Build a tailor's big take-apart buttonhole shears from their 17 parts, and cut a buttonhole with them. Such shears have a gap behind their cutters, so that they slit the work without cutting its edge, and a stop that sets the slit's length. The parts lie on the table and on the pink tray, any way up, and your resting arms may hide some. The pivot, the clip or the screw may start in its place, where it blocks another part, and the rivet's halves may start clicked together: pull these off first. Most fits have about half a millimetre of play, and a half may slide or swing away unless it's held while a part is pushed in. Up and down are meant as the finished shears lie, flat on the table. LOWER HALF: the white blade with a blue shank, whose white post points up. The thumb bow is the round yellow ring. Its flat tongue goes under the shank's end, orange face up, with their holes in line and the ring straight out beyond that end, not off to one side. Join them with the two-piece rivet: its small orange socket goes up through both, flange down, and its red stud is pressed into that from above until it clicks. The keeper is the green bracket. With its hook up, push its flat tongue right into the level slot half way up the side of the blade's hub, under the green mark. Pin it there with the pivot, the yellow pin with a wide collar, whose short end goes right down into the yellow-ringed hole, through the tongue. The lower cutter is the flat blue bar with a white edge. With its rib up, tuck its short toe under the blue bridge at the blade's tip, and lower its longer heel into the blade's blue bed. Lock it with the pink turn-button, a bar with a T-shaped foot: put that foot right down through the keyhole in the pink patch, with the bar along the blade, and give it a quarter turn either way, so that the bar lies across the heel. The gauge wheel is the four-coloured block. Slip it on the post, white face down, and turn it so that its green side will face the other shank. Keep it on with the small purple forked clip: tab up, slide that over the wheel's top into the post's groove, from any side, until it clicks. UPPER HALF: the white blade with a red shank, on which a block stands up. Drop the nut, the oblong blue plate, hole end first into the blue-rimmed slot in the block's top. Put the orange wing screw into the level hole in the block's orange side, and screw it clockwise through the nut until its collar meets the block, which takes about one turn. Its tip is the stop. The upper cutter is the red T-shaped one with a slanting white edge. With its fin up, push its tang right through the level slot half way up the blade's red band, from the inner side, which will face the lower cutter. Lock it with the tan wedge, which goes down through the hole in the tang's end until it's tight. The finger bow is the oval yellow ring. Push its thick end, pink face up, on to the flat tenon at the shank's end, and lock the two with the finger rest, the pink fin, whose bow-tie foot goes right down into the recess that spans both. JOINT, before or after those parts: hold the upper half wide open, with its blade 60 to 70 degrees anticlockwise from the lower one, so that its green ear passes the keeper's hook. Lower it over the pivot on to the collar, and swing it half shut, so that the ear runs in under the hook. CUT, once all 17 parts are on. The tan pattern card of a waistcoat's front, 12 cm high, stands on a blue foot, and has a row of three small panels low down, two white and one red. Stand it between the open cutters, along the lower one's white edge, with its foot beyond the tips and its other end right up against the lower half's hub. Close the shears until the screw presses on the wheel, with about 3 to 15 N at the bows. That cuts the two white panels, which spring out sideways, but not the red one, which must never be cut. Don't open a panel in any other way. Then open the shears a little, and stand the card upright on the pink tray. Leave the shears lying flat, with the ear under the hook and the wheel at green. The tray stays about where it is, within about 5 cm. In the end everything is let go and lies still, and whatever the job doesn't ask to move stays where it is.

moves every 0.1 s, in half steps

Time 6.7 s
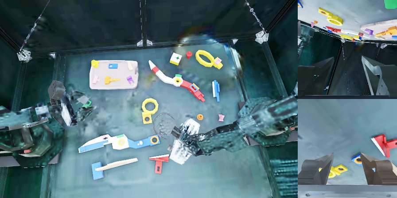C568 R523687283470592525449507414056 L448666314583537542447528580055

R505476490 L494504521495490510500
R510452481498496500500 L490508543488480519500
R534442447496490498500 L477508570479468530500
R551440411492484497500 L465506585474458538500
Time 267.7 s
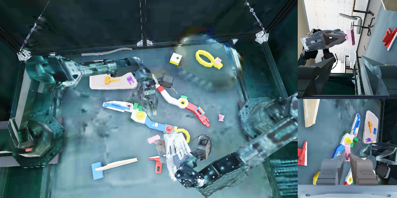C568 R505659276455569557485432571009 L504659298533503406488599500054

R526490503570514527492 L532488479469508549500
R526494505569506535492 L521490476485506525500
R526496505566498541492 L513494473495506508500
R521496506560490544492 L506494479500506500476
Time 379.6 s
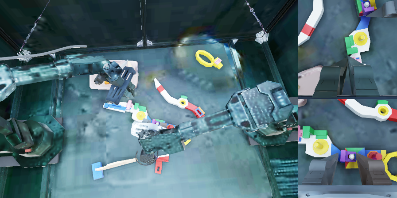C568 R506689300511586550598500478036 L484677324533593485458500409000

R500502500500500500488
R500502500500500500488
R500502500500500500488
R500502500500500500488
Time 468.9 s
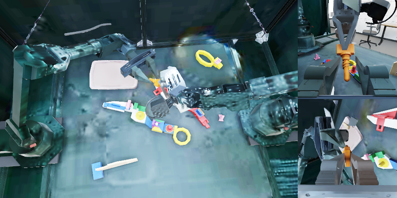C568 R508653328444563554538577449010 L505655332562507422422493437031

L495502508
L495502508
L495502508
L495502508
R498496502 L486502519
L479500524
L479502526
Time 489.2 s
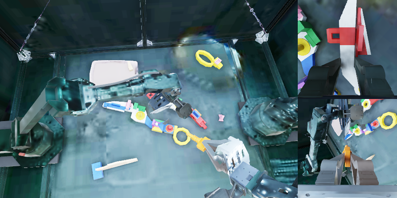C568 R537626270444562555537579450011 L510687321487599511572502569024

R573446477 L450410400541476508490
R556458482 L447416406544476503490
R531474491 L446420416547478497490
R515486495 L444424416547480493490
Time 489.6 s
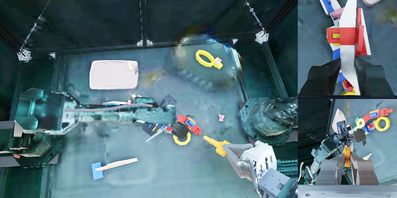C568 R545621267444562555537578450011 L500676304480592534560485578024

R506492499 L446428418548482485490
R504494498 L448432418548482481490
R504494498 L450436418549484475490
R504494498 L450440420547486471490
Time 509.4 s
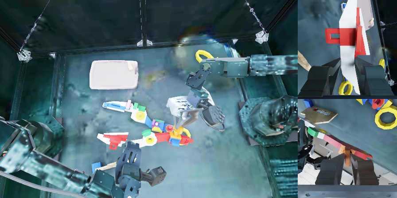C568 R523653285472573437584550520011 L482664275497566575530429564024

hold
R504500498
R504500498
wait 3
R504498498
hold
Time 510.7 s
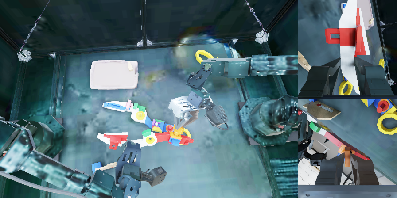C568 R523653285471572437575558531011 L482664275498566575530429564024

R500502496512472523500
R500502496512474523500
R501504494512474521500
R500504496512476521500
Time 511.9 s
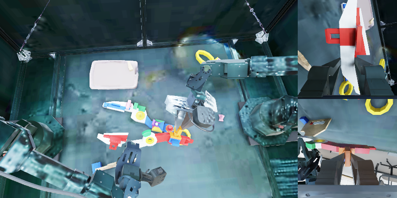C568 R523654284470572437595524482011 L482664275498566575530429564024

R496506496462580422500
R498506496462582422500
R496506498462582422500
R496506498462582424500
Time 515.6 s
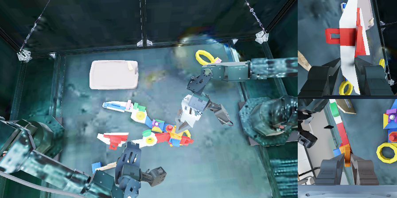C568 R522656283469572437526570567011 L482664275498566575530429564024

R496504496
R496504496
R498502496
R498502496
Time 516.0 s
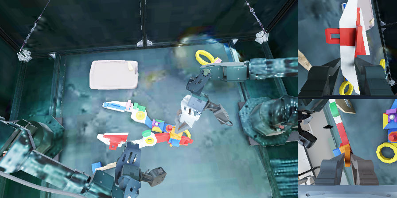C568 R522656283470572437526569567011 L482664275497566575530429564024

R498500496
hold
hold
R498502498
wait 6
R498500498500500500535
R498500498500500500535
R500500502500502502524
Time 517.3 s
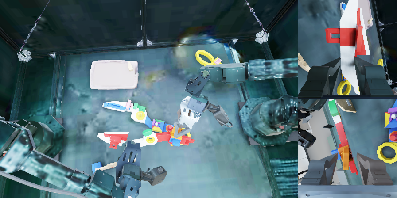C568 R522657282471572437526569568040 L482663276498565576529428563024

R500498504500502502506 L498504496
R506478525 L497504490
R514462540 L497504490
R517450550 L497504490
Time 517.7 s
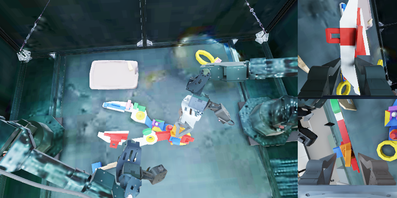C568 R523654283473572436525569568045 L482663276498565576528428563024

R516444556502506504500 L497504490
R510458539502506502500 L497504490
R504472524 L497504490
R502484516 L497504490
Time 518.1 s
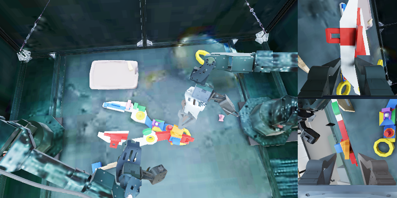C568 R525650287473572437526569568045 L482663276498565576528428563024

R501486514 L497504490
R501486512 L497504490
R501486512 L497504490
R501486514 L497504490
R499486514500504504500 L497504490
R501486512 L497504490
R499486514 L497504490
R499488512 L497504490
R499488512 L497506490
R499488514 L497504490
R495500506 L497504490
R492510499498504504500 L497504490
R492514499 L497504490
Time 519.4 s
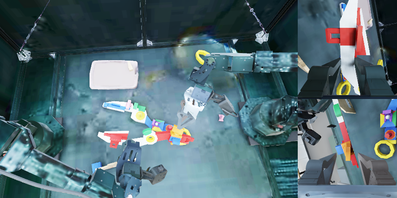C568 R523650287471572437526570567045 L482663276498565576528428563024

R499518494 L497504490
R499518494 L497504490
R499518494 L497504490
R500512500 L499504492
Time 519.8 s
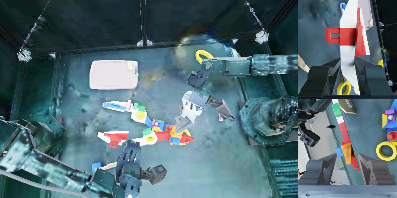C568 R522653285471571436525570567045 L482663276497566575528428563024

R502512500 L499502492
R502514500 L499502492
R500516498 L499502492
R500512500 L499502492
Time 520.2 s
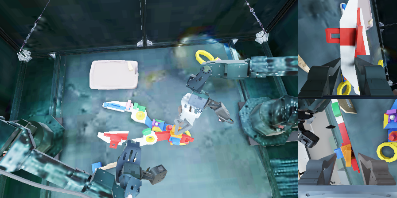C568 R522654284471571436526570567045 L482663276497566575528428563024

R502508502 L499502492
R503504506 L499502494
R505504509500502500495 L501502494
R503506508498502500495 L500502496
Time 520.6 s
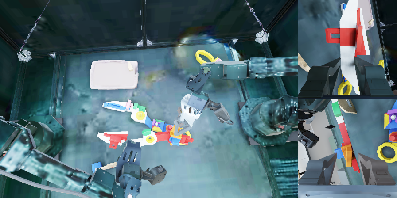C568 R522655283471571436525570567043 L482664276497566575529429564024

R503506508498502500495 L500502496
R505504509500502500495 L500502496
R505502509500502498495 L500502496
R505504511500502498495 L500502496
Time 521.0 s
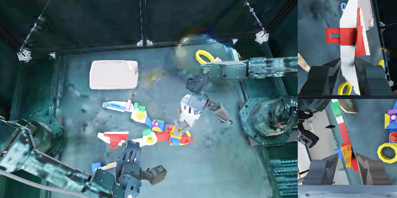C568 R522655283471571436525570567037 L482664276497566575529429564024

R505502509500502498495 L500502496
R505502509500502500495
R503502508500504500495
R503500508500504500495
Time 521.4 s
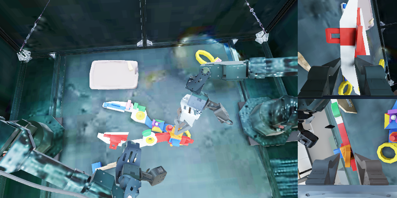C568 R522655283471571436525570567031 L482664275497566575529429564024

R503500508500502500495
R505500509498502500495
R505502509498502498495
R505500509500502498495
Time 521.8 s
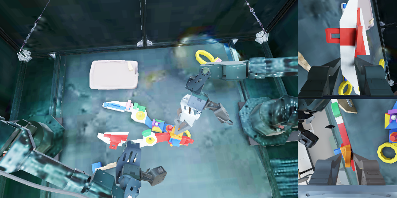C568 R522655283471571436525570567023 L482664275497566575529429564024

R505502509500504498495
R503500510500504500495
R503500508500502500495
R503500508500502500495
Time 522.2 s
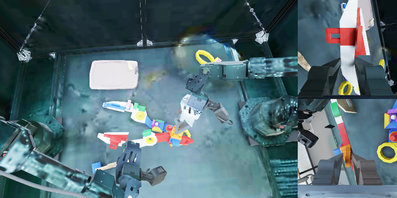C568 R522655283471571436525570567016 L482664275497566575530429564024

R503500508500502500495
R503500508500502500495
R503500508500502500495
R503500510500504500495
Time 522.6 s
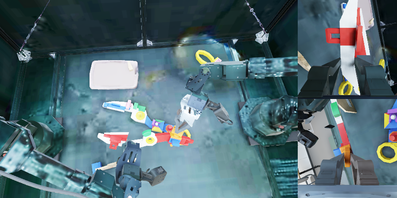C568 R522655283471571436525570567011 L482664275497566575530429564024

R503500508498504500495
R503500508500502500495
R503498508500502500495
R503500508500502500508
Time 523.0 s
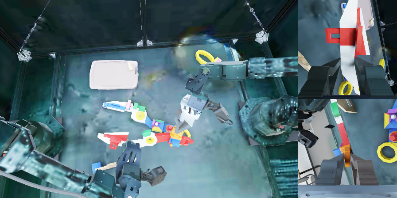C568 R522655283471571436525570567010 L482664275497566575530429564024

R503500508
R503500508
R503500508
R505500509
R503500508
R505500509
R503500508
R503500508
R503500508
R503500508
R503500508
R503500508
R503500508
R503500506
R503500506
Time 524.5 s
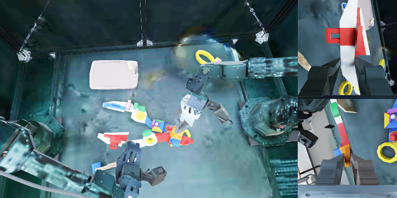C568 R522655283471571436526570566011 L482664275497566575530429564024

R504498504
R502500504
R502498504
R502498504
hold
R502498504
hold
R502500502500500500535
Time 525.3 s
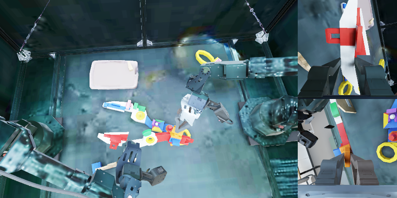C568 R522655283471571436526570566016 L482664276497566575530429564024

R502500502500500500535
R500498500500500502524
R500496498500500502506
R505478513
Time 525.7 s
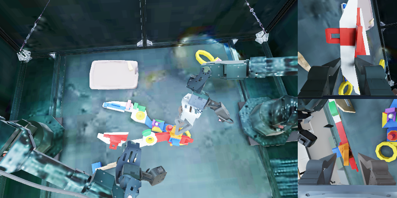C568 R523655284471571436526570566045 L482664276497566575530429564024

R509462529
R510452535
R506448535
R500462520
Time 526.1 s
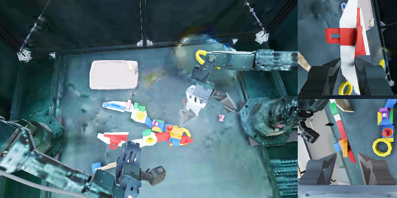C568 R526650289471571436526570566045 L482664276497566575530429564024

R495478510
R492486501
R492488497
R492488497
R492488497
R492488499
R492488499
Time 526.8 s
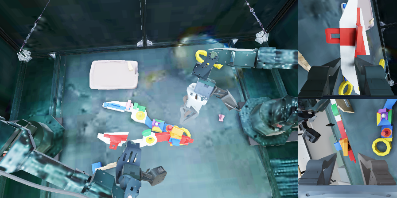C568 R526649290471571436526570566045 L482664275497566575530429564024

R492490499
R492492497
R494492497
R494494497
R494492499
R494494497
R494494499
R494492499
R494492499
R494492499
R494494497
R494492499
R494494497
R494494497
R496496500
R496496500508484517500
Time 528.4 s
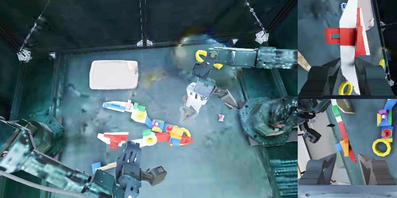C568 R525648291471571436524570567045 L482664275497566575530429564024

R496496498515466532500
R496496498525442553500
R496498500531428566500
R496498500535420572500
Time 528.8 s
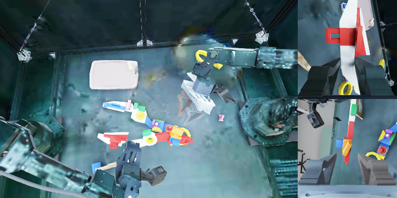C568 R525647290471571436473558577045 L482664275497566575530429564024

R496498500537418574500
R496498500536418576500
R496500502537418574500
R496500502537416574500
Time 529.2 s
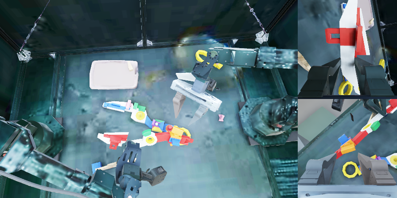C568 R526647289471571436417515554045 L482664275497566575530429564024

R496500502537416574500
R494502501536416576500
R494504503536416576500
R492502503536418576500
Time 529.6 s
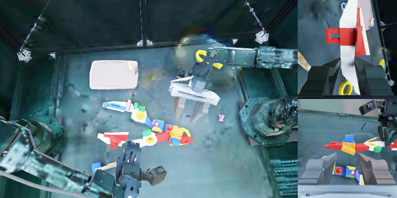C568 R526647289471571436407463500045 L482664275497566575530429564024

R492502503537418574500
R492502501538416576500
R492502503538416576500
R494502501535424568500
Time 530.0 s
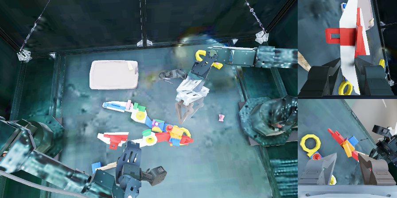C568 R527647290471572437448433448045 L482664275497566575530429564024

R494502501530432561500
R489518489516460538495
R484534476503486514495
R483542468498498502495
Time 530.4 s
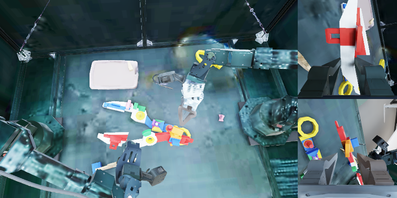C568 R525649288469571437475430433041 L482664275497566575530429564024

R488544465496498498495
R489540467498498498495
R489538469500498500495
R492528479500498500495
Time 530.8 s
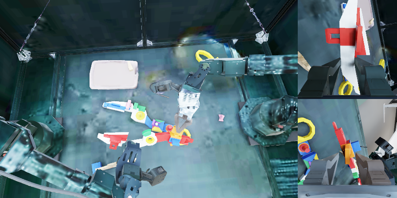C568 R523654284470571436475429434035 L482664275497566575530429564024

R497518486
R501512492500498500495
R501512494500498500495
R501512494500496500495
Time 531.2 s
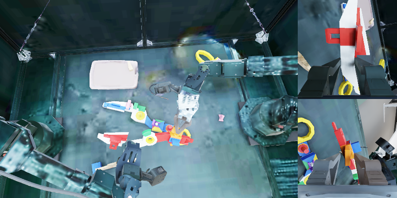C568 R523655283469571436475429434028 L482664275497566575530429564024

R501510494500496500495
R501510494500496500495
R501510494500498500495
R501508494500498500495
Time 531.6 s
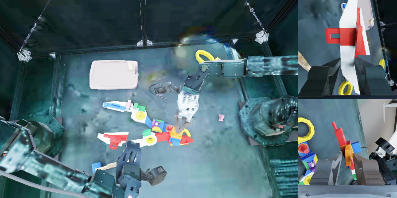C568 R523655283469571436475429434022 L482664275497566575530429564024

R501510494500498500495
R501510494500498500495
R501508494500498500495
R501510494500496500495
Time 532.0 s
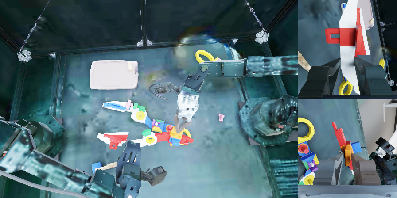C568 R523655283469571436475429434015 L482664275497566575530429564024

R501510494500496500495
R501508494500498500495
R501508494500498500495
R501508494500498500495
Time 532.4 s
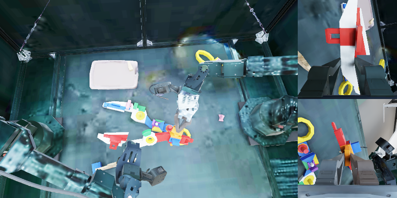C568 R523655283469570436475429434011 L482664275497566575530429564024

R501510494500498500495
R501508494500496500495
R501508494493512487508
R501510494487526473500
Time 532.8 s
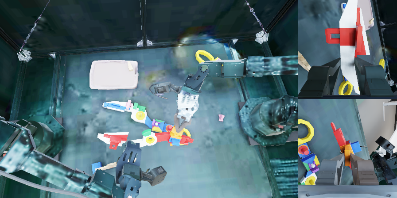C568 R523655283469570436468429437011 L482664275497566575530429564024

R501510494477550451500
R501510494470566437500
R500510496472560443508
R500510496477548453508
